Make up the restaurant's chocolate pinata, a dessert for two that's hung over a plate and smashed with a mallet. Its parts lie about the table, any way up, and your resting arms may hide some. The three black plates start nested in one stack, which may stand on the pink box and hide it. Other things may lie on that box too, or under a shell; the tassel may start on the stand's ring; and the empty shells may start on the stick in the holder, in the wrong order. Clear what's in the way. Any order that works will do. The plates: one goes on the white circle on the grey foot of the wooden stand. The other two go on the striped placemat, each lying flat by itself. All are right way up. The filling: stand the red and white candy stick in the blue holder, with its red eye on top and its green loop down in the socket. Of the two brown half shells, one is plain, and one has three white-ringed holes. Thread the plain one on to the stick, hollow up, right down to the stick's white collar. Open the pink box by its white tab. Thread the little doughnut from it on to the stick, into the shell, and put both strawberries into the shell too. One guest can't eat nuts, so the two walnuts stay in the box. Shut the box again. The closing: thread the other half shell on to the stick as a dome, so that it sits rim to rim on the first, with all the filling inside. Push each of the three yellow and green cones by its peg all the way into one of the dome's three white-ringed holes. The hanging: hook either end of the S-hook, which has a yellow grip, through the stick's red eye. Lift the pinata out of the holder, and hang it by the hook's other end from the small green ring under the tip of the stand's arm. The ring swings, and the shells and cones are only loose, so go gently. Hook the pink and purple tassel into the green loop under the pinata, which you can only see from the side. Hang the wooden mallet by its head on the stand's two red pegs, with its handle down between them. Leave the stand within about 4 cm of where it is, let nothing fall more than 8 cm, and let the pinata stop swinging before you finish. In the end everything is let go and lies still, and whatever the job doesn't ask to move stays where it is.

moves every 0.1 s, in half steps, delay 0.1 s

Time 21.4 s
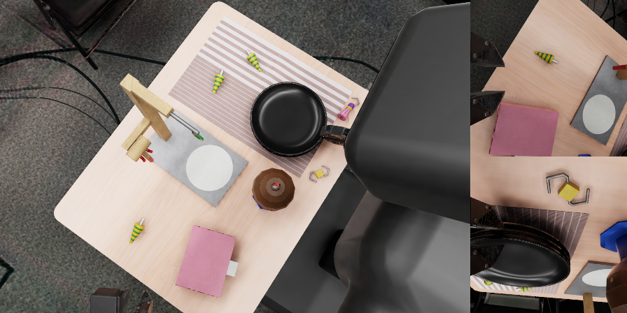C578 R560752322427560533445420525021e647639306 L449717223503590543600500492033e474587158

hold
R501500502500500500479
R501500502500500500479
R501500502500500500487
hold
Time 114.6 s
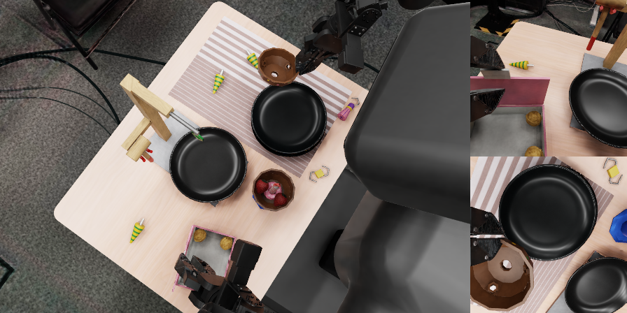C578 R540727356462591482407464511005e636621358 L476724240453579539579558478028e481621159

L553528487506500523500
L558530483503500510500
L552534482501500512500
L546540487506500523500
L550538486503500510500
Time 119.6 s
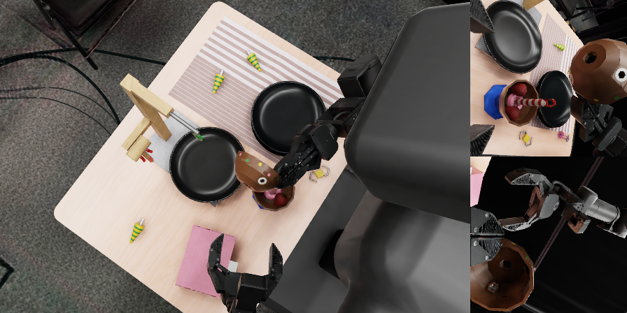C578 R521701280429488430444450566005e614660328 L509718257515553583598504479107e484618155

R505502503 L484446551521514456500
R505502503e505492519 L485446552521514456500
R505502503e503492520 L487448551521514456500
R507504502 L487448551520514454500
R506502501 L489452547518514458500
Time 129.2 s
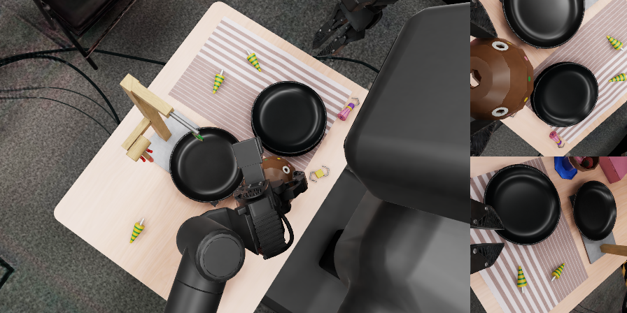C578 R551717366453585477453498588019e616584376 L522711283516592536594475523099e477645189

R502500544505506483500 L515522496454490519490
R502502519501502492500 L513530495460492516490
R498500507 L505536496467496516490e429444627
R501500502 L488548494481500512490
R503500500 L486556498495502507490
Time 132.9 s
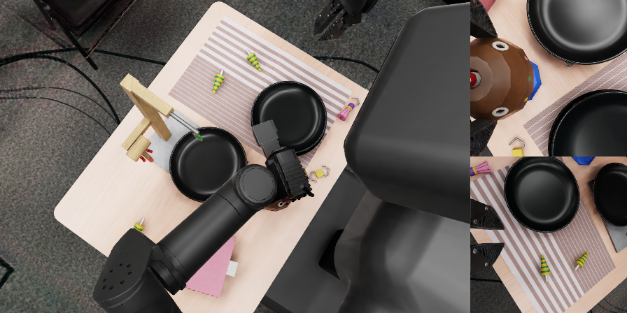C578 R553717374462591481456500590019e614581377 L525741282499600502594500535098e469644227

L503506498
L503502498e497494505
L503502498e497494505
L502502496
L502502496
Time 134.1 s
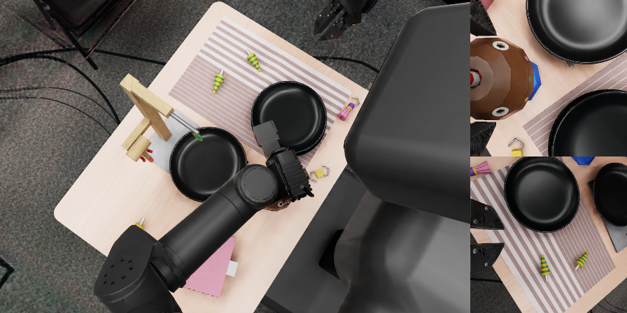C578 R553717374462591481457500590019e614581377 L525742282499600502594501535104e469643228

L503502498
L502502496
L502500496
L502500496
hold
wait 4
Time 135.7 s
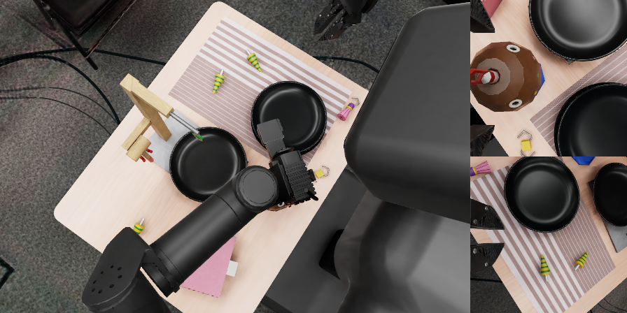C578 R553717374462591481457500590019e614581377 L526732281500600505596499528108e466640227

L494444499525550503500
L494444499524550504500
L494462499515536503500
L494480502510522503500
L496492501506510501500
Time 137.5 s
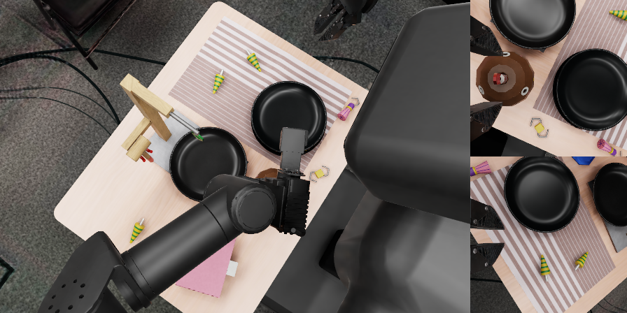C578 R553717374462591481457500590019e614581377 L525720281504597524599500487055e458629224

L500500500500500500460
L500500500500500500465
L500500500500500500478
L500500500500500500486
L500500500500500500486
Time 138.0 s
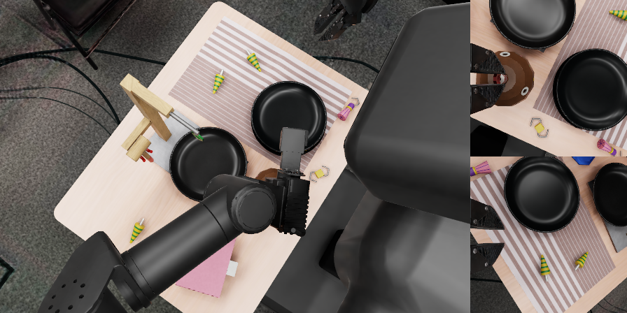C578 R553717374462591481457500590019e614581377 L525720281504597524599500487015e458629224

L500500500500500500486
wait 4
L500500500500494500490
L500500500500486500490
L502500499500474500490
L502500499500466500490
L504502499500462500490
L507502499499460498490
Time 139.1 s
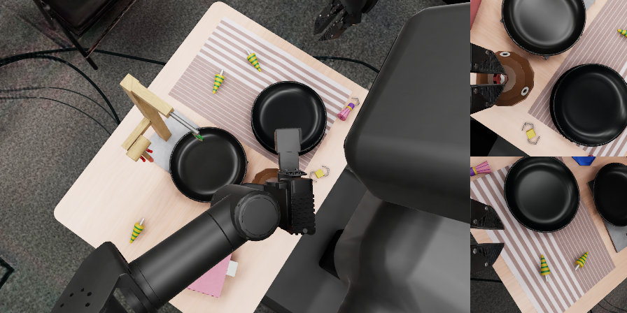C578 R553717374462591481457500590019e614581377 L525720281498597525600501507015e460633220

L506500498499464498490
L506500498500468497490
L506502498500478497490
L507502499499486498490
L506500501499492498490
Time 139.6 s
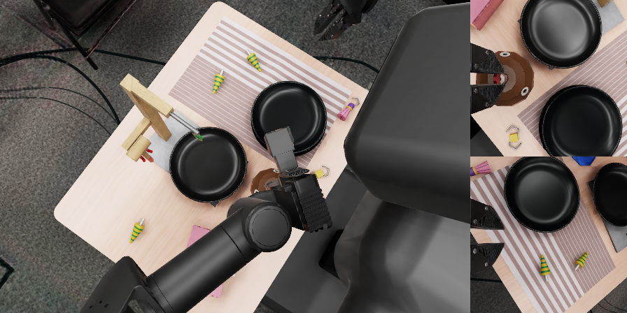C578 R553717374462591481457500590019e614581377 L525720281491597523594500533015e464639216

L504500499e498498507
L504500499e498496507
L504500499
L504500499
L506500498
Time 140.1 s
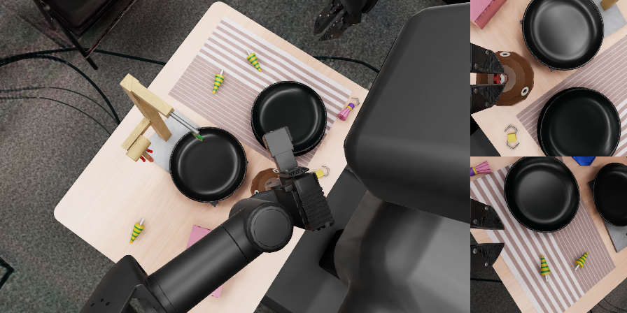C578 R553717374462591481457500590019e614581377 L525720281491597523593500536015e465640216

L504500499
L504500499
L504500499
L504500499
L504500499
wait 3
L503500500500500500536
L502500499500500500536
L500502500501500502530
L497502500501500502513
hold
hold
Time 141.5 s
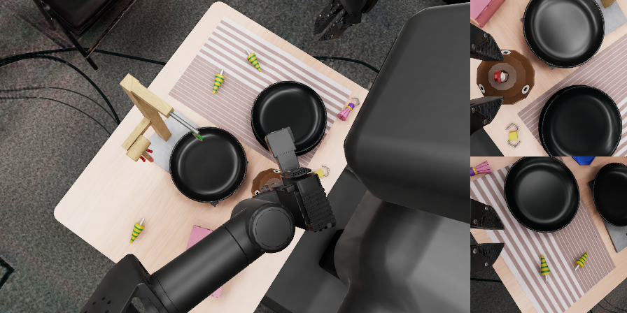C578 R553717374462591481457500590019e614581377 L526720281492597523594500535048e465640216

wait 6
L500482500
L500464500
L475460497499486496500
L448464492499472493500
L420480486501456492500
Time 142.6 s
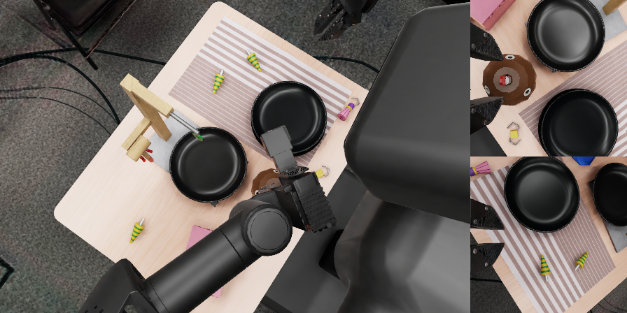C578 R553717374462591481457500590019e614581377 L523714280492597521591498541049e463637213

L410492479500446487500e483456417
L402498472499442486500e488452413
L399496475500444487500
L399496475500442487500
L397498476499442488500
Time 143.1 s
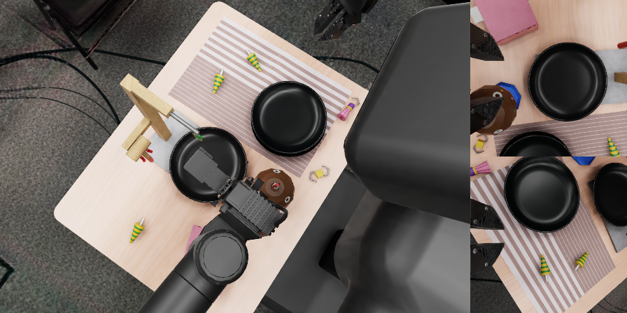C578 R553717374462591481457500590019e614581377 L501713274495598518561489579049e461627193

L396500475499442488500
L398500473499442488500
L399502475499442488500
L402506475500444487500
L410530476500444487500
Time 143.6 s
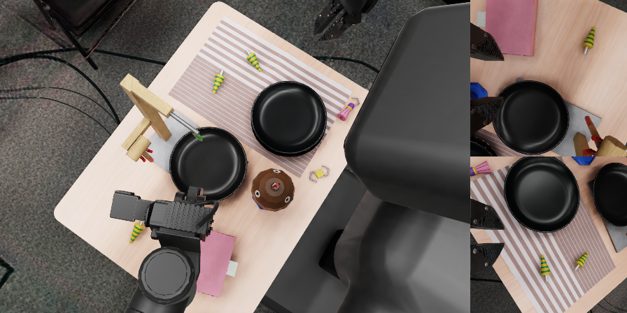C578 R553717374462591481457500590019e614581377 L477713267500599515512485598049e463620180

L416552477499442488500
L426566477497442487500
L428568480497442487500
L430570481497444487500e511538511
L430570481497444487500e515546513
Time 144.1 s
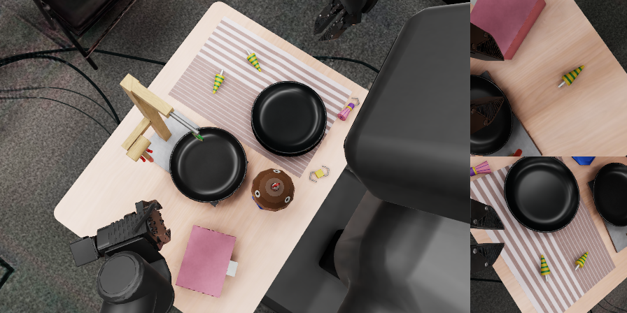C578 R553717374462591481457500590019e614581377 L457727262504599515460488591049e464621179

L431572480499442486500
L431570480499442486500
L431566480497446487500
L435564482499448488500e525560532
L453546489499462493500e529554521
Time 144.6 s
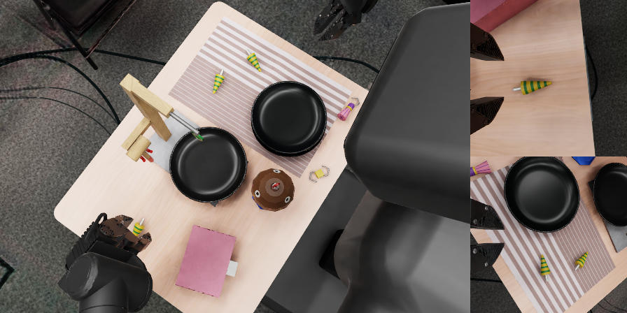C578 R553717374462591481457500590019e614581377 L440744257509598517421497561049e466631185

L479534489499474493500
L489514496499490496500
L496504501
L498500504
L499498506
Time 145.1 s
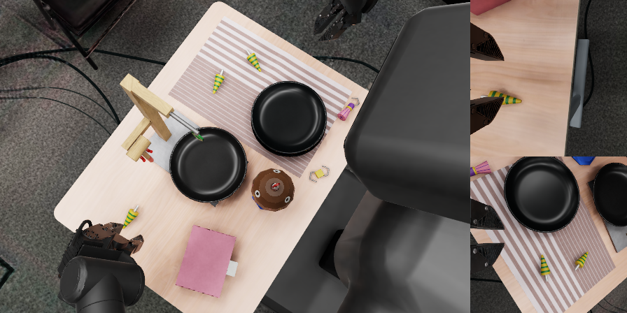C578 R553717374462591481457500590019e614581377 L435750255510598517413500549049e470638188

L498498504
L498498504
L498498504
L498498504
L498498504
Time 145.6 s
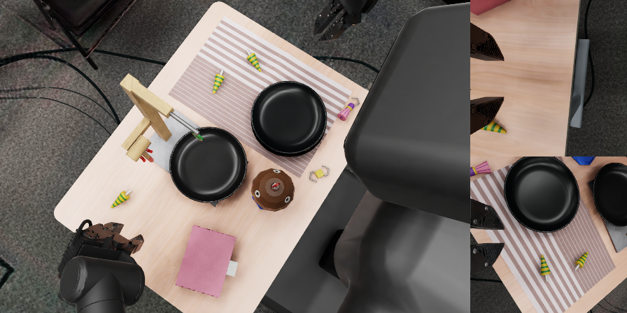C578 R553717374462591481457500590019e614581377 L435750255510598517413500549049e470638188

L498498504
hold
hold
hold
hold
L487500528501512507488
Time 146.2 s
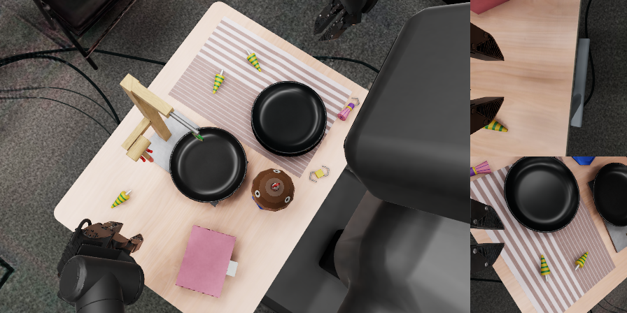C578 R553717374462591481457500590019e614581377 L435749255510598517413500549049e469638189

L476498557503526513488
L465496588502540519491
L454496597500548523500e499528577
L465496578501536517500e505524562
L481500548502518509500
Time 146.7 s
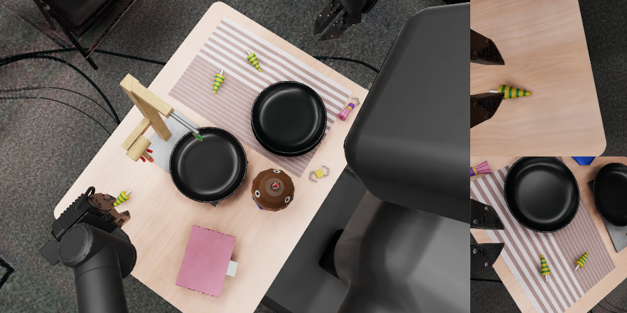C578 R553717374462591481457500590019e614581377 L427748273501599517432488573038e468641200

L490502513501508504500
L495498507
hold
hold
hold
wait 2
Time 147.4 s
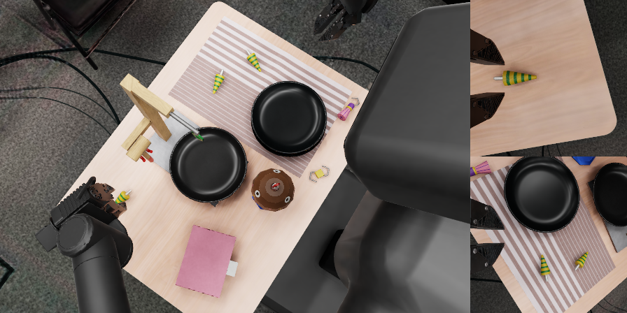C578 R553717374462591481457500590019e614581377 L425748277499598518437486576038e468643205

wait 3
L500526503
L499550506500496500500
L502554509
L502548509
L501538507
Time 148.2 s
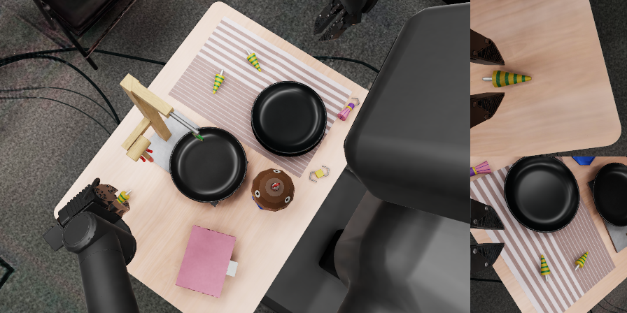C578 R553717374462591481457500590019e614581377 L425757277499598518435485575038e470645211

L498530507
L496520508
L497512505
L497502505
L498500504
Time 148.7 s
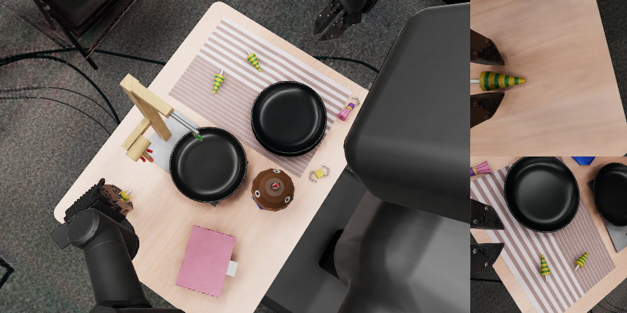C578 R553717374462591481457500590019e614581377 L425764278499598517435486575038e471647218

L498498507
L498498507
L498496507
L498496504
L498496504
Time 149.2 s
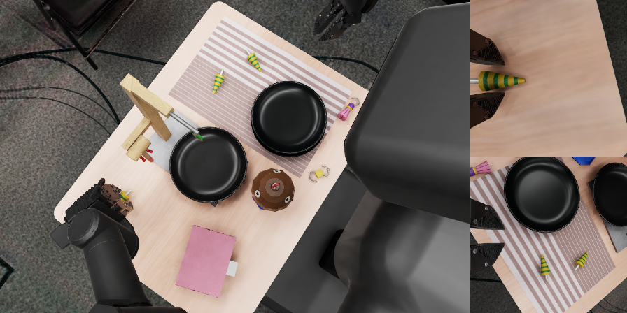C578 R553717374462591481457500590019e614581377 L425764278499598517435486575038e471647218

L497498502
hold
L497498502
L499498506
L499498506
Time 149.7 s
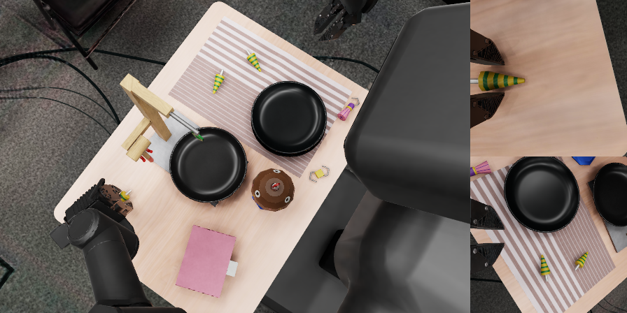C578 R553717374462591481457500590019e614581377 L425764278499598517435486575038e471647218

L500498503
L500498503
L500498503
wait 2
L497498500498500501462
L497498500500500500462
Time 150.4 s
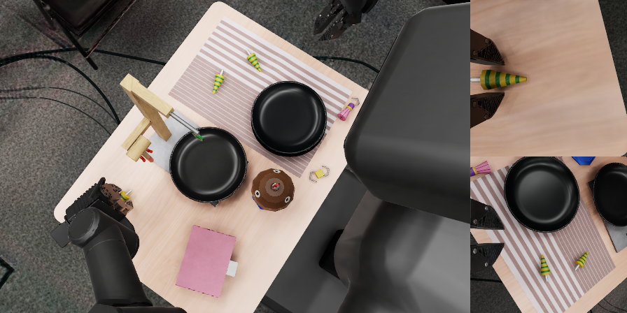C578 R553717374462591481457500590019e614581377 L425764279498598517435486575033e471647218

L498500501500502500472
L498500501500500500474
L500498503500500500474
L501498504500500500474
hold
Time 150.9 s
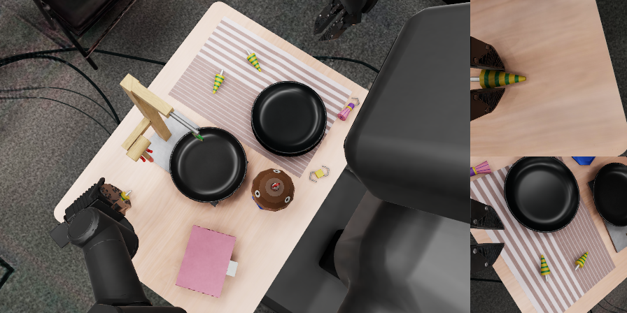C578 R553717374462591481457500590019e614581377 L425764278498599517436486575026e471647218

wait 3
L501476502
L501452502
L511440494496514501490
L527440489491528502490
L539450488488542507490
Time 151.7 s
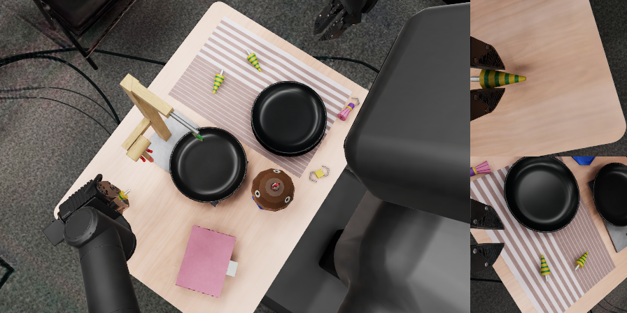C578 R553717374462591481457500590019e614581377 L427754278499599514441488580026e469644211

L543460484485552510490
L552466482482556506490
L549464482482556506490e493486478
L546462481483554508490e496488478
L549464482483554508490
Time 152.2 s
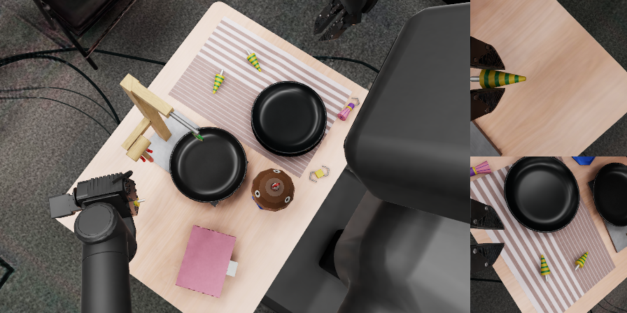C578 R553717374462591481457500590019e614581377 L438744273495600500484499599026e465639202

L551466481485554510490
L548464483487554513490
L548464480490556516490
L549464482492556516490
L551466481494554518490
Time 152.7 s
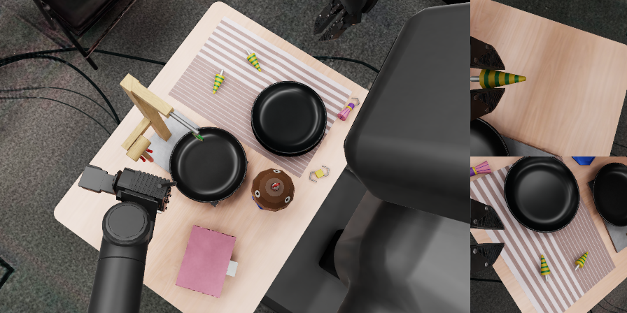C578 R553717374462591481457500590019e614581377 L450735269481598493532513594026e464635197

L551466481495554519490
L552466479494556518490
L552464479494556518490
L552466482496554518490
L554470481496554518490
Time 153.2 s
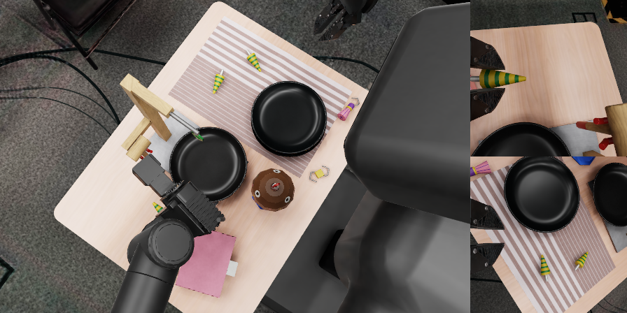C578 R553717374462591481457500590019e614581377 L462726264462593503569526567026e463631190

L558478483498554517490
L560484486502554516490
L564494488505554516490
L569500487507554515490
L575504485507556512490
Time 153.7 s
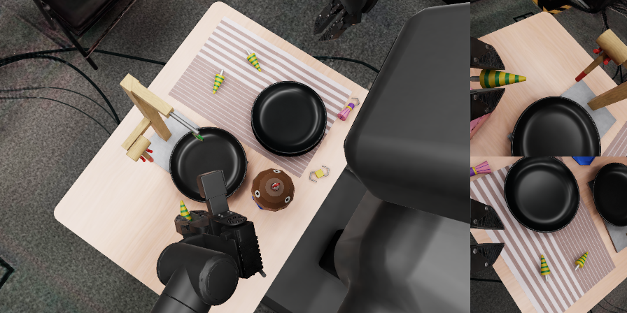C578 R553717374462591481457500590019e614581377 L475721263453584527587540528026e465629184

L573504483507554512490
L575506482507554512490e522494457
L575506482510554510490e521488456
L574508478512552506490
L571506480514552505490
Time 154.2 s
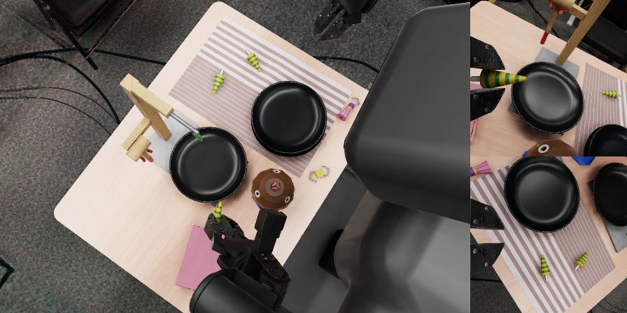C578 R553717374462591481457500590019e614581377 L492720262464573558585551489026e469626175

L566506481515552503490
L564508481514552502490
L558508480515552503490
L558508483518554504490
L556510481517552502490e501492494
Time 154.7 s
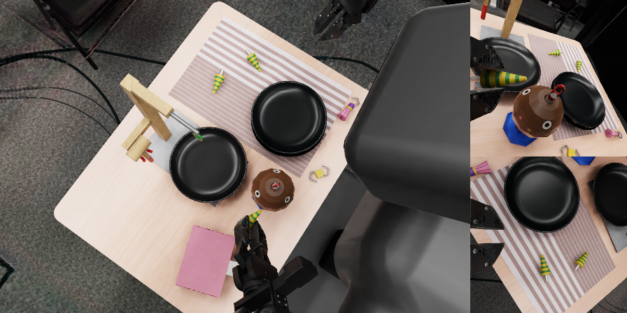C578 R553717374462591481457500590019e614581377 L511719261497560580571558459026e470619169

L557508486517552502490e497502505
L554508488518552504490
L557508491518554504490
L550514502517554499490
L547516511518554496490
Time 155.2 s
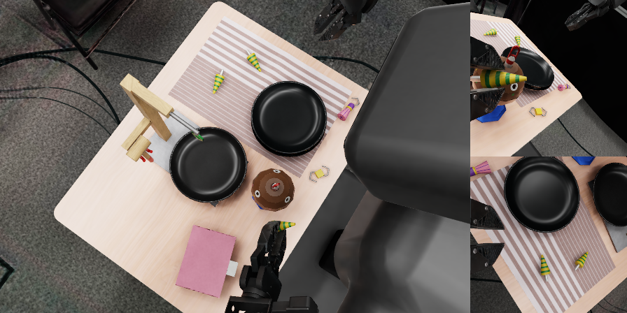C578 R553717374462591481457500590019e614581377 L527720258537546581545567441026e467621175

L537524527516554495490
L534528537515554490490
L529530543515552490490
L528530539514550492490e510556629
L521524527508536494490e517542590
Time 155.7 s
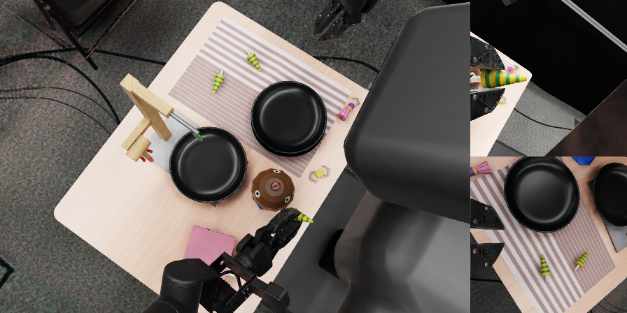C578 R553717374462591481457500590019e614581377 L538725265575530559521574436026e461632202

L512518521505520496490
L507510505502508499490
L502506503
hold
hold
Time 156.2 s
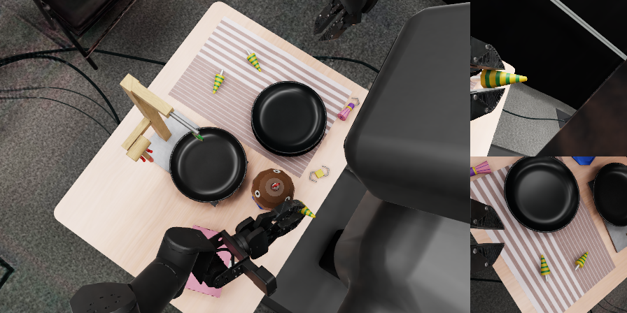C578 R553717374462591481457500590019e614581377 L540727269583526549514575436026e463638215

hold
L496506501
L490508503497498500490
L492504503
L494504505
L494506505
L491508507
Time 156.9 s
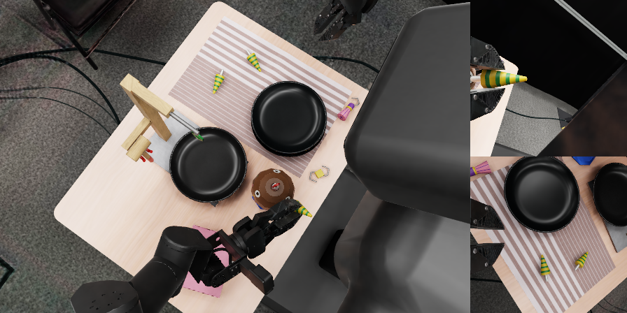C578 R553717374462591481457500590019e614581377 L539729269583527549515574435026e464638216

L492508509
L492510509
L492510509
L494506505
L494506505
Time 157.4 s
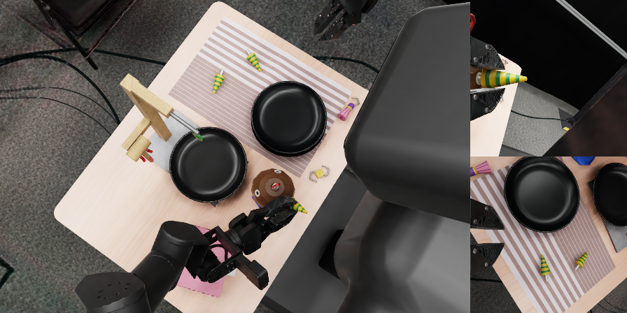C578 R553717374462591481457500590019e614581377 L536731271583527549515574435026e465640219

L493508508
L495506507
L497504502
L498504501
hold
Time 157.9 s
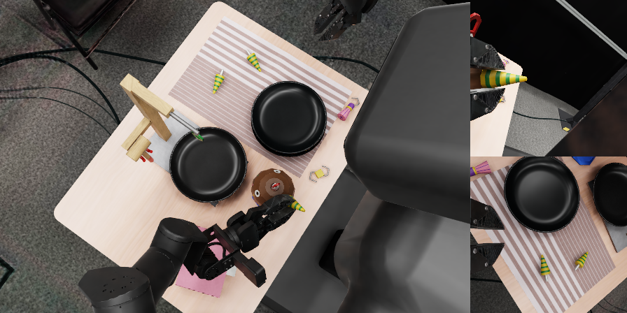C578 R553717374462591481457500590019e614581377 L536732272583526549515574435026e466641220

hold
hold
hold
hold
L500500500
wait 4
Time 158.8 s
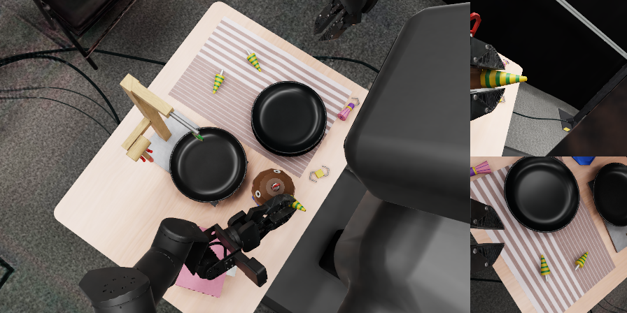C578 R553717374462591481457500590019e614581377 L536732273583526549515574435026e466641220

hold
L498500501500500500514
L500500500500500500514
L500500500500500500513
L500498500500500497506
hold
L504498499
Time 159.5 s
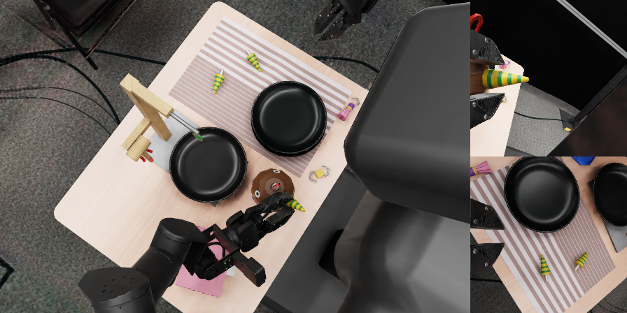C578 R553717374462591481457500590019e614581377 L535732273583526550515574435039e466641220

L508498497
L506498498
L506498498
L506498498
L506498498
L506498498
L504498499
L504498499
